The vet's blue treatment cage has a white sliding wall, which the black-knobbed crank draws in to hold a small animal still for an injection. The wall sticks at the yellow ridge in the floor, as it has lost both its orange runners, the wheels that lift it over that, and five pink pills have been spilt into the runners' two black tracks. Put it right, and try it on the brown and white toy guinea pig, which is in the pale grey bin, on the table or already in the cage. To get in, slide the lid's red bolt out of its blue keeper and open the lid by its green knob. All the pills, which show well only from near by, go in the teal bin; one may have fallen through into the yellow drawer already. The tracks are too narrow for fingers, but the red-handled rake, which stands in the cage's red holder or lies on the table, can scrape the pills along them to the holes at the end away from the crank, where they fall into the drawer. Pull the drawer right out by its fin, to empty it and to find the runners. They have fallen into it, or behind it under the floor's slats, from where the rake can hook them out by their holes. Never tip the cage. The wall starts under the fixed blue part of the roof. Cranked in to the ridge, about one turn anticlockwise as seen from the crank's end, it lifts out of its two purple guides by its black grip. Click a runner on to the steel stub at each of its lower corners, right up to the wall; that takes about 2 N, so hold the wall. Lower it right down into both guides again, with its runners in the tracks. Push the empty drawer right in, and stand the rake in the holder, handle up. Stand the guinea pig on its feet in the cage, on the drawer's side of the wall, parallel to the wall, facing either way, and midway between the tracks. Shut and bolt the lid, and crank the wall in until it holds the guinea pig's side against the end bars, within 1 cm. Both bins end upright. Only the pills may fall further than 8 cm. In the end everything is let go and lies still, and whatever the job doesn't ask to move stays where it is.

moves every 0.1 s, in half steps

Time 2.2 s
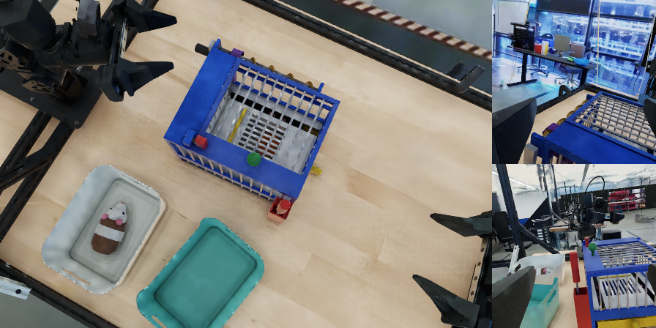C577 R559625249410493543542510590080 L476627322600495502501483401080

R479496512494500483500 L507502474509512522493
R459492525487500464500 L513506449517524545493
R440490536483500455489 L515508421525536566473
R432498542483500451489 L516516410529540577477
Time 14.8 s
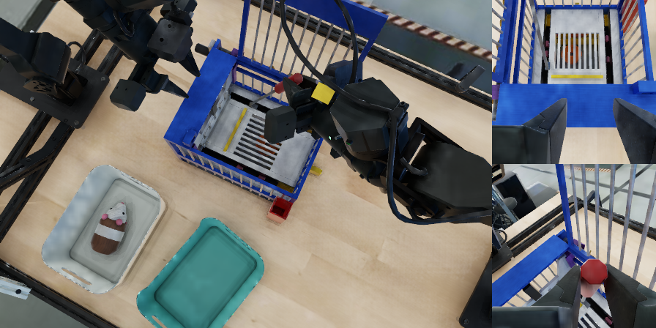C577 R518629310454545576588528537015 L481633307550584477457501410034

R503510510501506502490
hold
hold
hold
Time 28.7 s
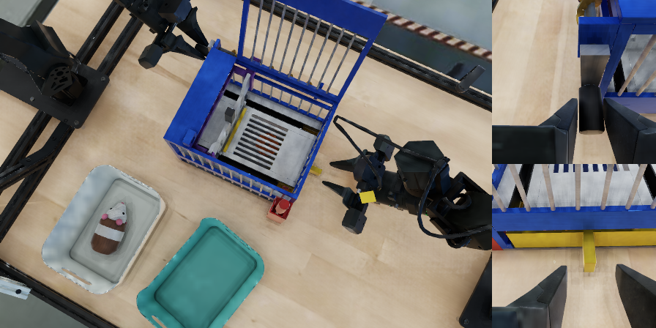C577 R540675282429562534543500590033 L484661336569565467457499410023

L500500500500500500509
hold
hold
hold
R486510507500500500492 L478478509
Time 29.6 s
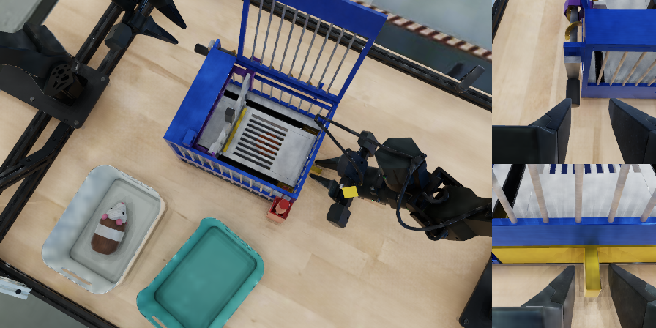C577 R534679285429561534543500591016 L474643336563572472458502409028

R495504503500500500478 L549412445518520524500
R500502500500500500489 L578448418515518522500
R500502500500500500490 L572480396509510522500
R522502490499500498490 L544518385511492541505
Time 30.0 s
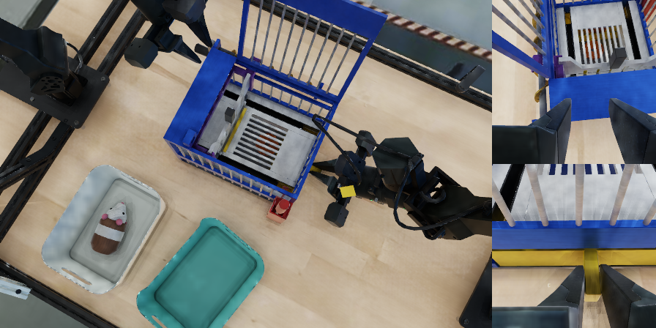C577 R534679285429561534543500590010 L487635319547584473448502414028

R541502480499500498490 L519538388518476556505
R559502471 L525550419522480545500
R565504469 L541552447518492529500
R572498465 L533530477510500511500
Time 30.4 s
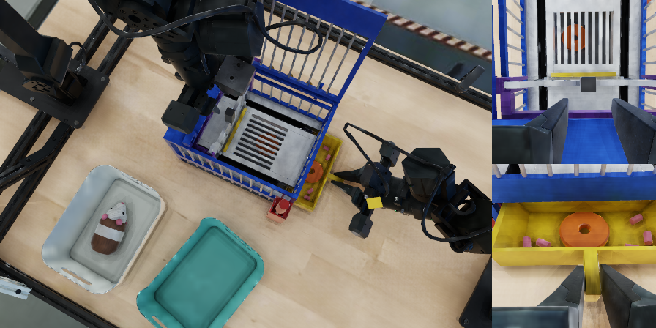C577 R546679280429562534543500590010 L493644304524597489457501410032

R575490462 L511510495
R537478429501498502490
R497470397503498505490
R469474382501496506490
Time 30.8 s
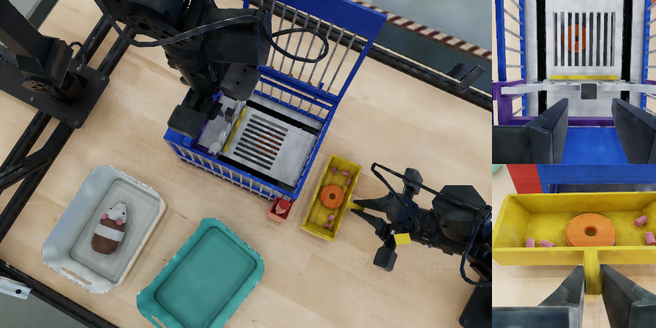C577 R551674264427560533541500591010 L493644304523597490457501410032

R463480382500496504490
R458494381
R458506381497498499490
R454520387496504495490
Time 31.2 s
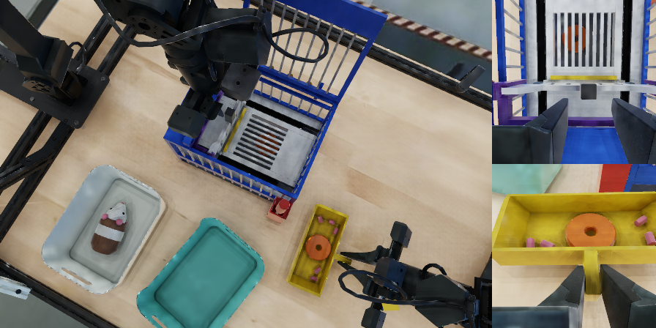C577 R543674241427560531539499592010 L493644304523597490457501410032

R449530391496508495490
R464534431496506497490
R483534470
R494520492500500500520
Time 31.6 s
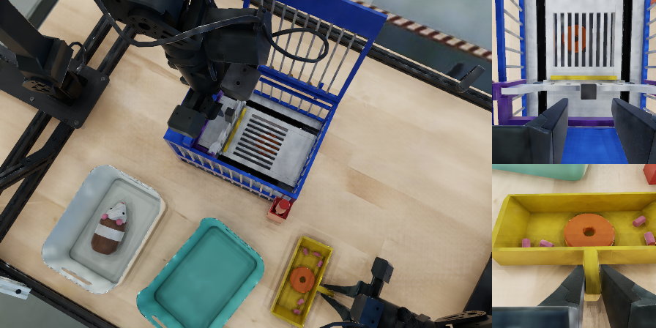C577 R537680229429562533542500591011 L493644304523597490457501410032

R496504495501502502520
R500502500500500500517
hold
hold
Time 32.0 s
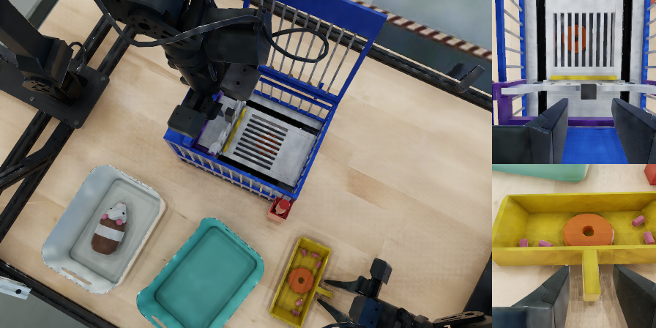C577 R536680229428561533542500591029 L493644304523597490457501410032

hold
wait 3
R522482490
R543464479501500497500
R521448492525480479500
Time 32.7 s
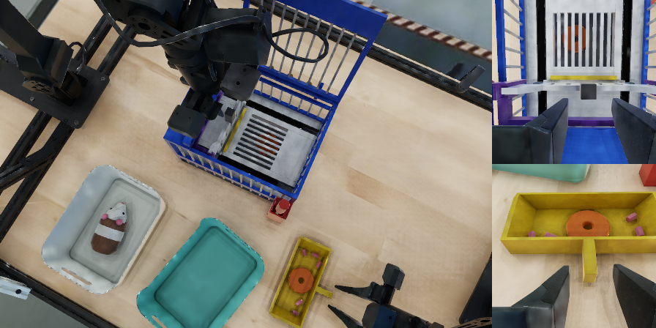C577 R541676227430562534540496591029 L493644304523597490457501410032

R486440509548460461500
R462436523557446452500
R463444529557446448500
R463448538553446445500
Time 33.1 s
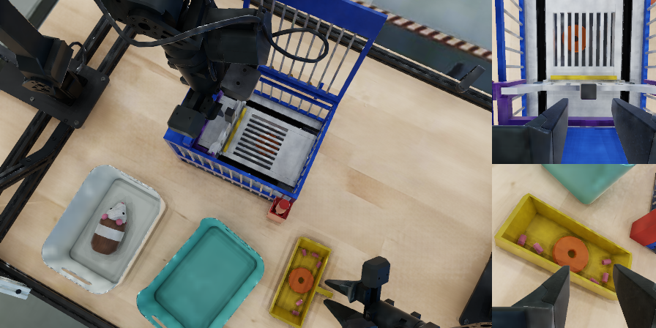C577 R534664231440572535498455589029 L493644304523597490457501410032

R463450538551444444500
R465452542546442444500
R465452542544438443500
R465448548543436441500
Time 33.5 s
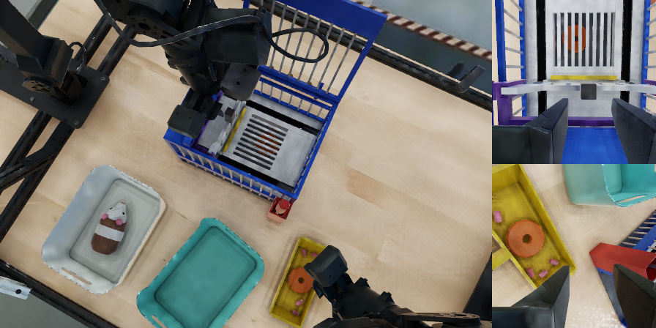C577 R527655240456582537444443560029 L493644304523597490457501410032

R467446547541436442500
R470444548536434442500
R471444550535434443500
R475442554533434444500
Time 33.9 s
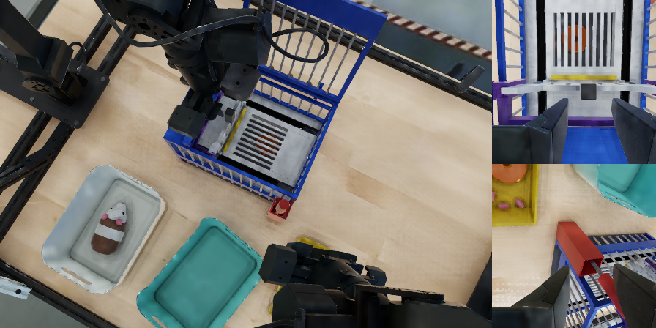C577 R521644250473587541407465512029 L493644304523597490457501410032

R478442555532432442500
R482452551527442449500
R486464545524452457500
R492482524514476478500
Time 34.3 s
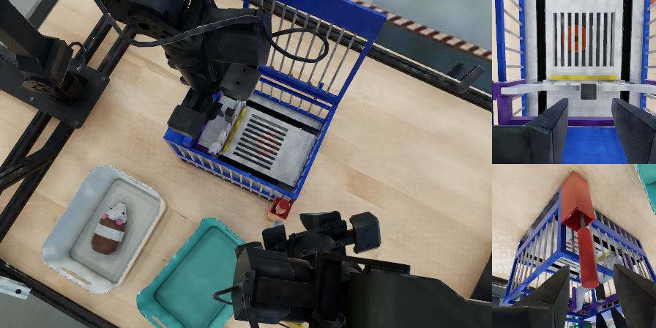C577 R517635259485587547404498473029 L493644304523597490457501410032

R497494508503492492500
hold
hold
hold
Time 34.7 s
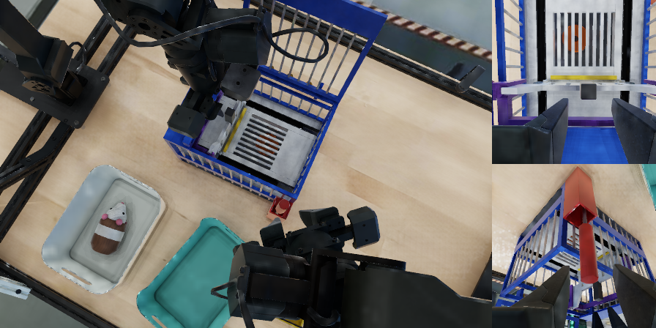C577 R517635260485587547404500471029 L493644304523597490457501410032

hold
R494516514
R489536528
R491544531499500498495
R491542527499500498495
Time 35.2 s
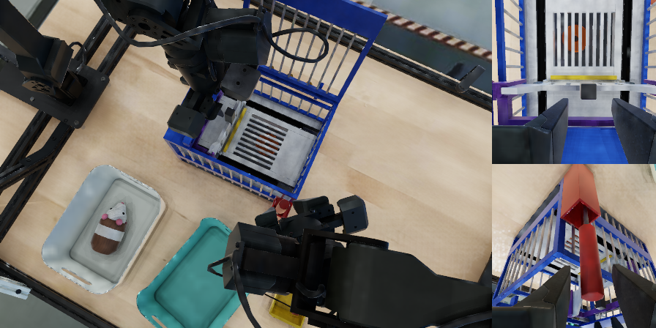C577 R516642264486587547404500471027 L493644304523597490457501410032

R495524513500500500472
R497508504500500500474
R502498499500498500485
R500498500500500500486
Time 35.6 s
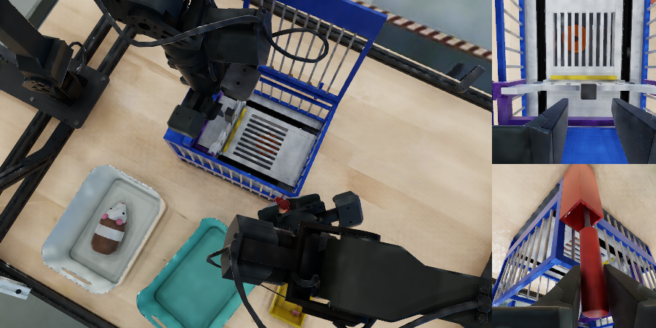C577 R515644266486587547404500471015 L493644304523597490457501410032

R503474496501500502486
R505446496
R511426495503500507490
R514420493506500508490
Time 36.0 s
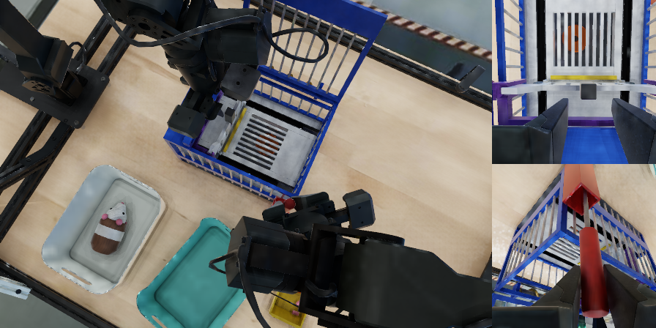C577 R516633265483586548404498471015 L493644304523597490457501410032

R514420493507500510490
R516422492504500509490
R517420494501502511490
R520418495499504512490
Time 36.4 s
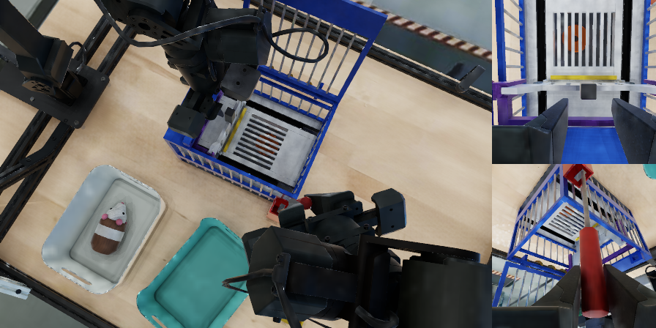C577 R519617263478583551405492471015 L493644304523597490457501410032

R552448493477524527490
R586480489456542542490
R598518492443554548490
R596544496444556545490
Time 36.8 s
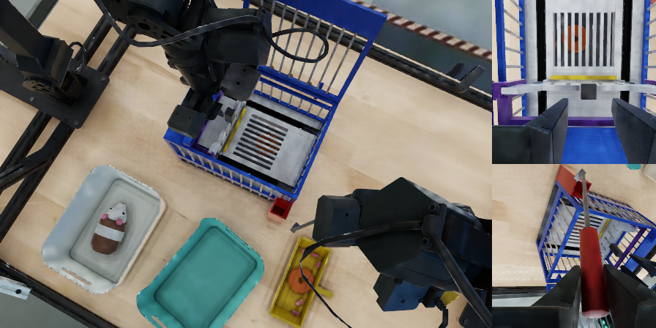C577 R535615262467588534407463507015 L493644304523597490457501410032

R595570503444560540490
R593584504444562536490
R588598508446566535490
R587604509450568535490
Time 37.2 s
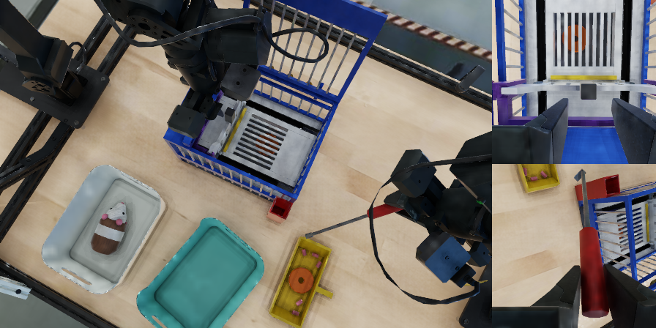C577 R554632263457588519435455561015 L493644304523597490457501410032

R579608513454568538490
R573606513457568539490
R562602519459570540490
R554596520461572539490
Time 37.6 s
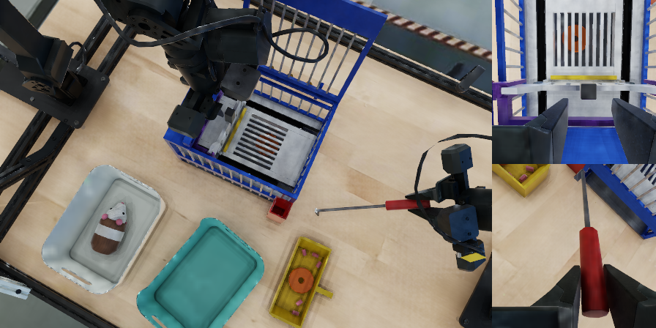C577 R568653266443580520486467593015 L493644304523597490457501410032

R539588526462570541490
R528584531461570543490
R511568528466558539490
R500554522469548533490
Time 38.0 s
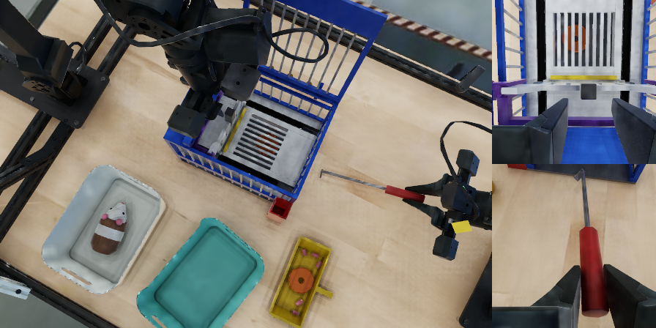C577 R573668272434569530536494593015 L493644304523597490457501410032

R495526513484526517490
R500508504495508504490
hold
hold
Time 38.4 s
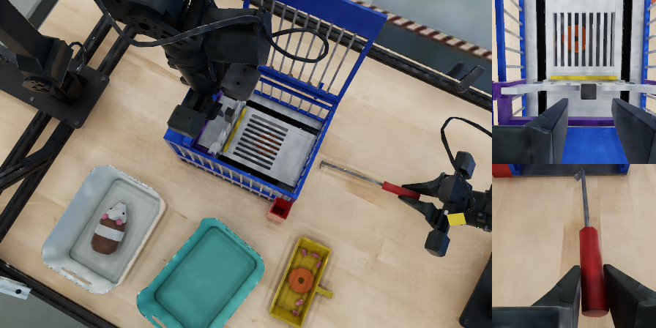C577 R573670273434568532543500590015 L493644304523597490457501410032

hold
hold
R482510509503500505490
R467520514505500511490
R454524520508500516490
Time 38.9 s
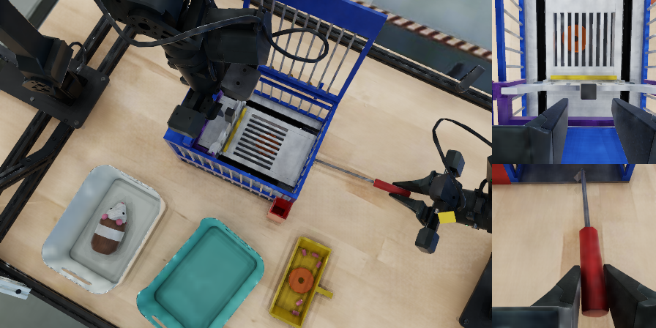C577 R568673275430563533543499590015 L493644304523597490457501410032

R451526522509500518490
R446520526509500518490
R443514525508500516490
R447508524505500511490
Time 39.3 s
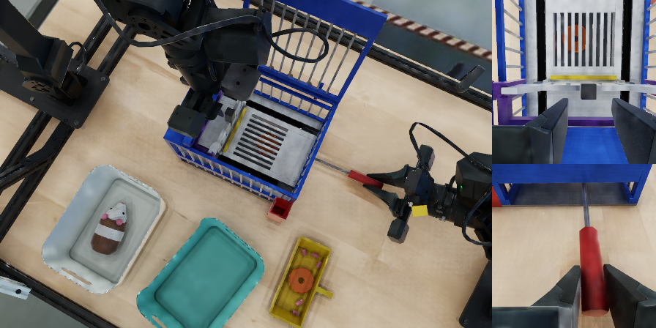C577 R557676280424553537543499590015 L493644304523597490457501410032

R451504524503500505490
R453502523
R457502521
R475506512497500499490
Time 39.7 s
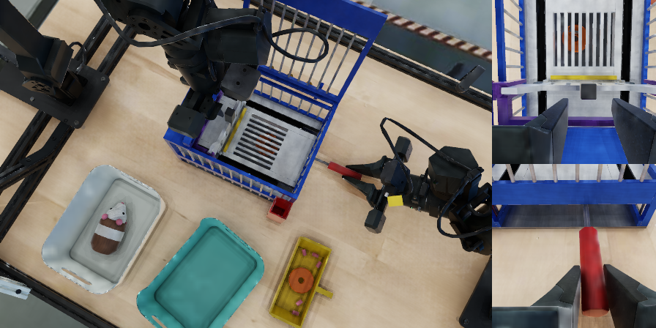C577 R549677284423552537543499590015 L493644304523597490457501410032

R491510504496500495490
R511510495497500493490
R522504490497500495490
R531500485497500495490
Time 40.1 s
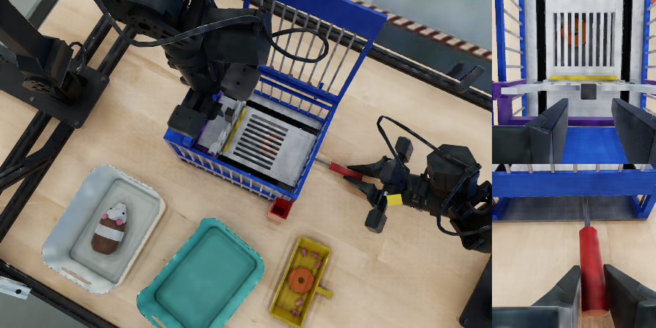C577 R551678283425555536543500590015 L493644304523597490457501410032

R535498481497500495490
R542492477496500491490
R547490477495500489490
R547486477494500487490
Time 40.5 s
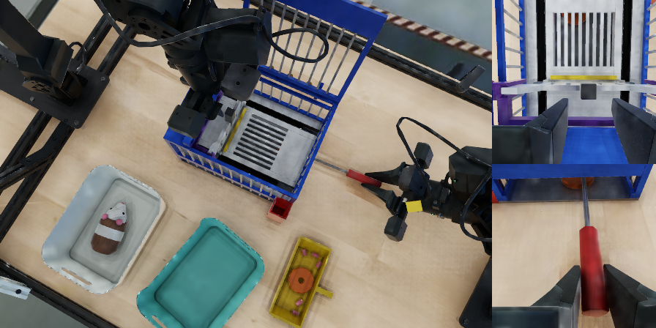C577 R559676279428560535543500590015 L493644304523597490457501410032

R544486476494500487490
R542488477494500487490
R541488478494500487490
R538492482495500489490
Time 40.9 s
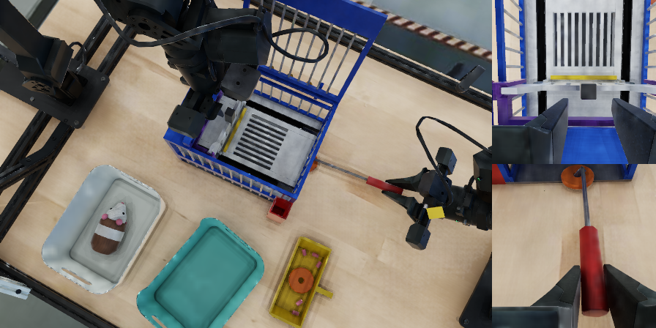C577 R567673275433567532543500590015 L493644304523597490457501410032

R536498483496500491490
R538496482496500491490
R539490479495500489490
R539488479494500487490
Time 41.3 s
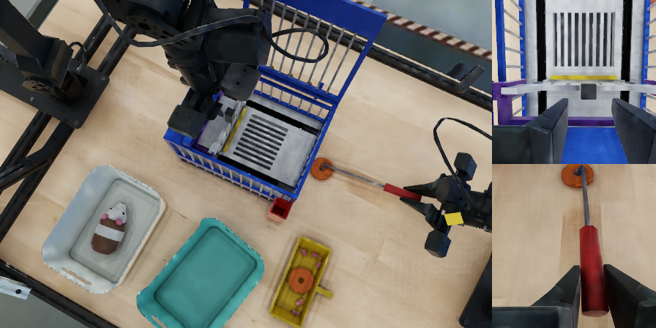C577 R575672271438573530543500590015 L493644304523597490457501410032

R540486481494500487490
R524466486495500494490
R508446494
R478432491473526504490
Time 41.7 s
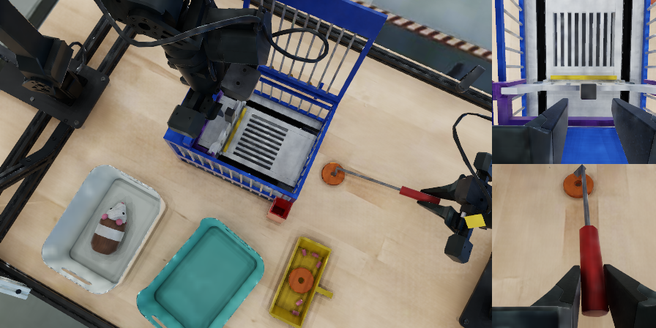C577 R578663269441576527545503589015 L493644304523597490457501410032

R460426486447550506490
R451430482434566505490
R450436480433566504490
R445442478432568502490
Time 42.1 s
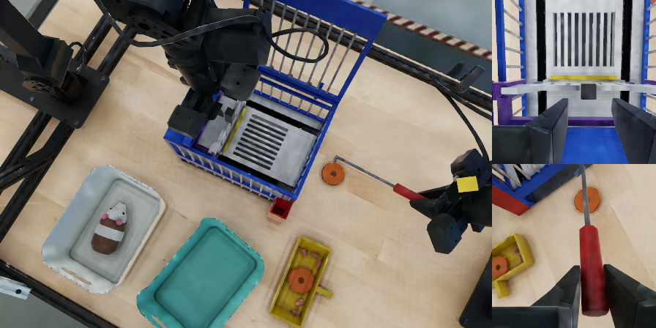C577 R568650266450585516577536553015 L493644304523597490457501410032

R443444479433568499490
R438444477435570498490
R434442474437572497490
R430436470438572497490
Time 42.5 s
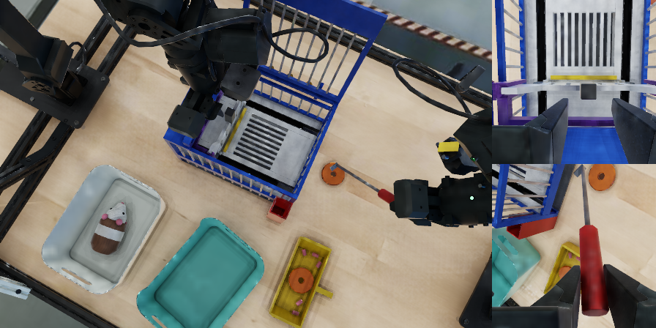C577 R555638261456590502589544491015 L493644304523597490457501410032

R429432468437572497490
R428426466439572498490
R428424466438574497490
R424422472443576497490
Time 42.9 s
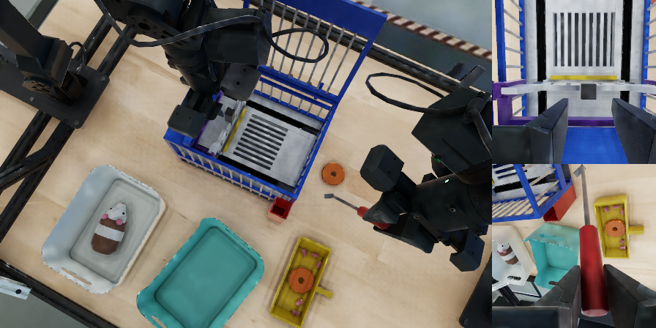C577 R540623255455589488570527433015 L493644304523597490457501410032

R423426479445578496490
R414440506454582498490
R407452528459586498490
R416480547477570498490
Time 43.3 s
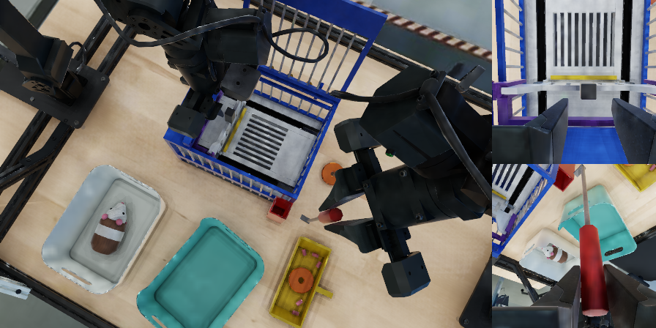C577 R522612258450586490521501402015 L493644304523597490457501410032

R432498557490554498490
R465506537499526498490
R488504512500508500490
hold
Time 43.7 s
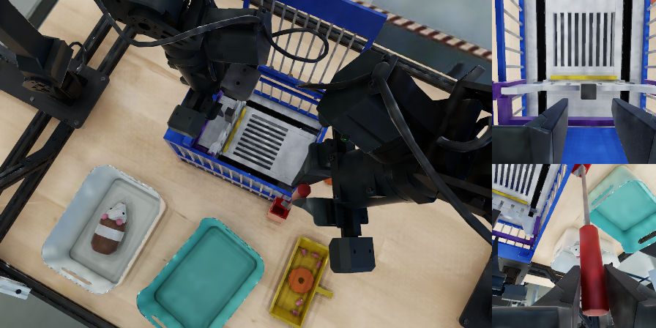C577 R516613264450586498503500400015 L493644304523597490457501410032

hold
hold
hold
R499516498499500503490
R499532498499500507490
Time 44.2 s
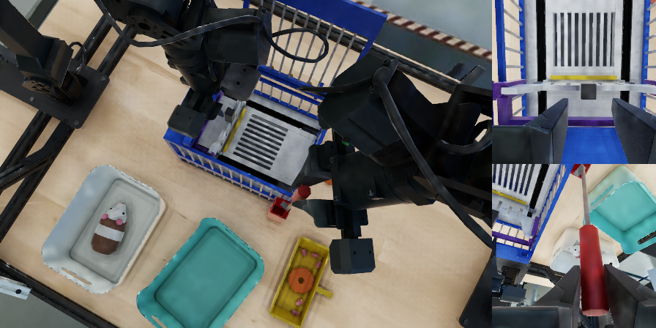C577 R516615264449586498504500400015 L493644304523597490457501410032

R498554501
R499562503
R500570500
R499574498
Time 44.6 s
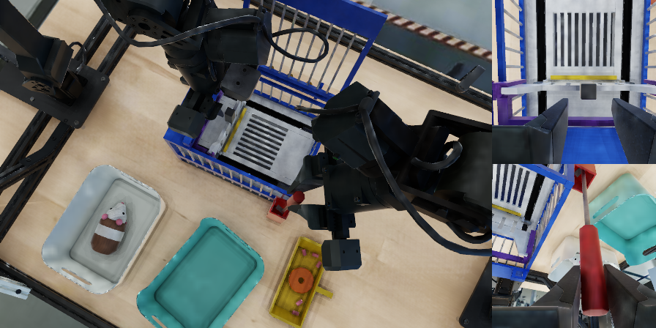C577 R516628264447585498504499400015 L493644304523597490457501410032

R497576499
R498574501
R499558503
R499546503
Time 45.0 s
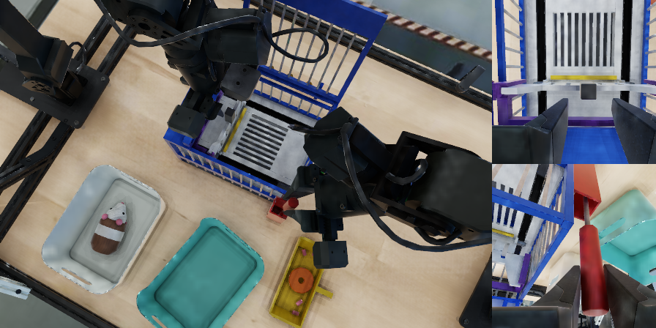C577 R516640264447585498504499400015 L493644304523597490457501410032

R500524500500500500514
R500510500500500500513
R500500500500500500512
hold
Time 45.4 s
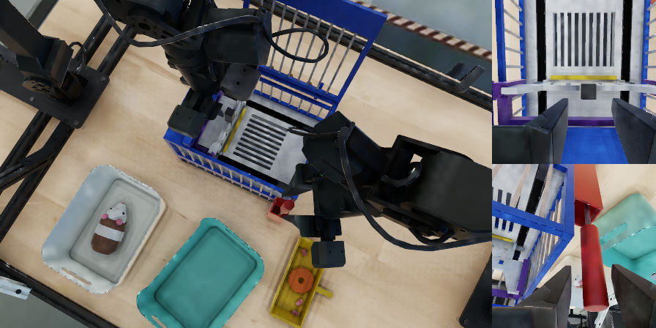C577 R516643264447585498504500400027 L493644304523597490457501410032

hold
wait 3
R518476500 L505520496500500500495
R534452501502500499500 L509542496500500500495
R561476497529480486500 L511550495500500500494
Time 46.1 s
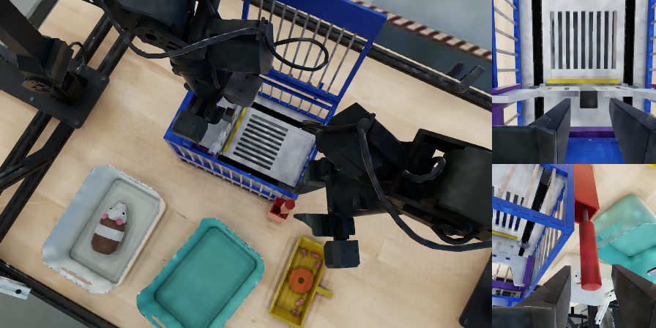C577 R521637264448585499505502400027 L494649303523597490457501410028

R581514494555460476500 L510546493
R581538496565440478512 L505524496500500500480
R568540498560430486512 L502508499500500500481
R555548504557424485515 L500500500500500500490
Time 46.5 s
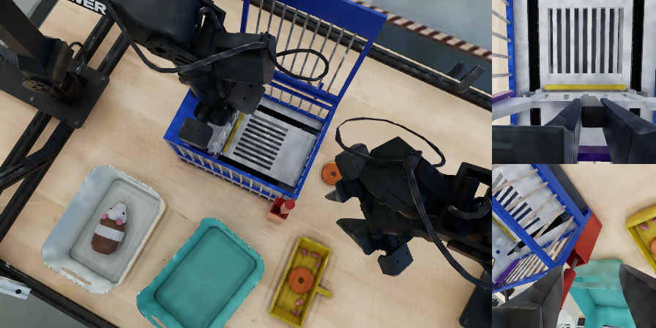C577 R535643263455588514548537420040 L495654303523597490457501410014

R553558512558426483509 L500500500498500501494
R547572524556428473513 L500482500500500500494
R542580531555432467509 L500462500500500500494
R537582540552434457513 L499442498
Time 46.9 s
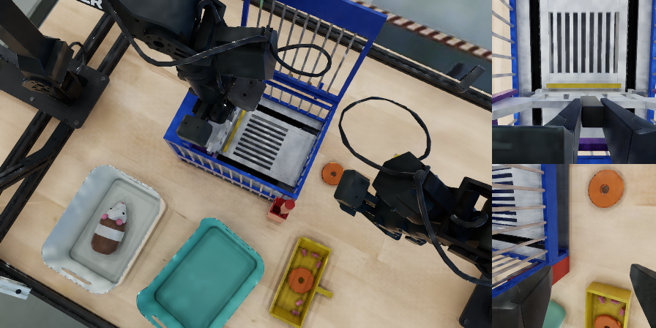C577 R545657267462589526585544471056 L495649303522597490457500410014

R533584544551438449509 L500430500
R522574549550438447506 L500420500
R513568549547436446500 L500416500
R495546540537442458500 L507418497493486499490
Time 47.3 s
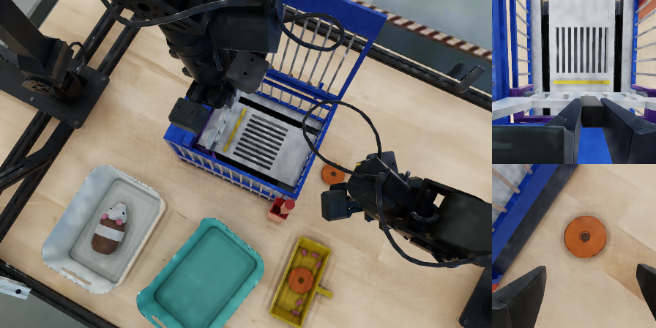C577 R549671277479588541596512523063 L496633303523597489458500409014

R489532532531448467500 L512420492487470495490
R491514518516472483500 L523444484476442492490
R498506505505490493500 L532466480468424489490
L534480479463416492490
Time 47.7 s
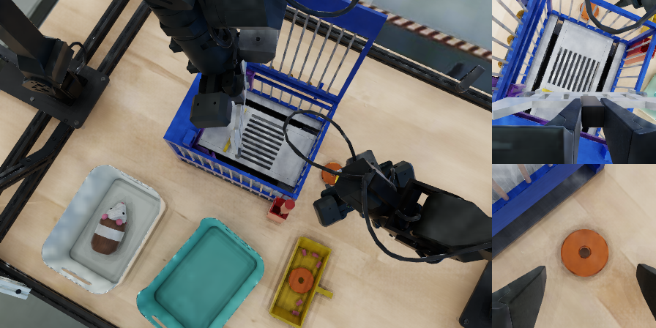C577 R547674280480587546591499541063 L501624299534593485498485401014

L529480477462416496490
L521482479460416500490
L515486480454418502490
L515494480447424501490
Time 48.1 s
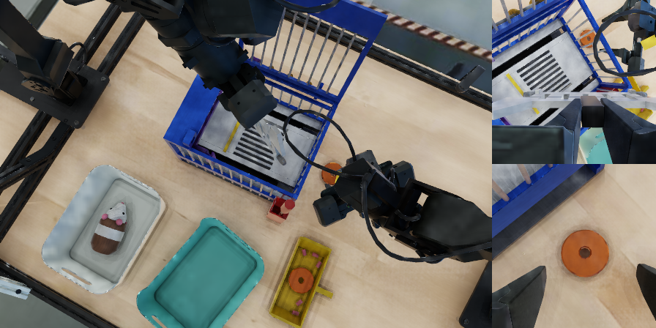C577 R547674280480587546591499541063 L505621295544588483551459424014

L515496477443428501490
L521502470446444495490
L525504465451458490490
L515504477473480491490
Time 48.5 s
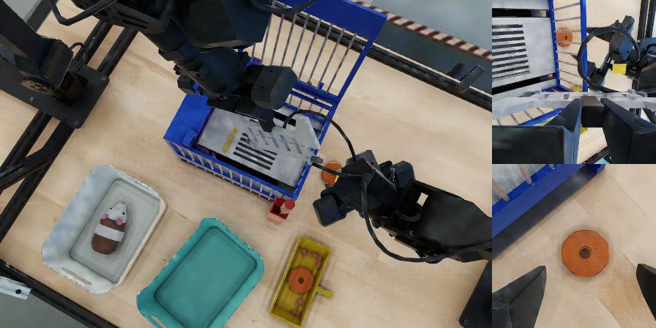C577 R547674280480587546591499541063 L509622289556578473570438464014

L505500493490492498490
L500496500
hold
hold
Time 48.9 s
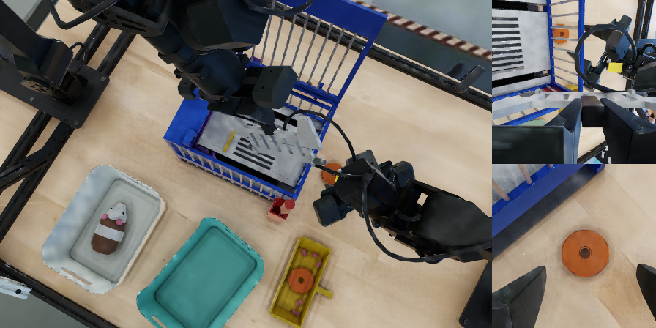C577 R547674280480587546591499541063 L509622289557578472570437467014

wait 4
R492518511
R486536522
R486540527
R489536523
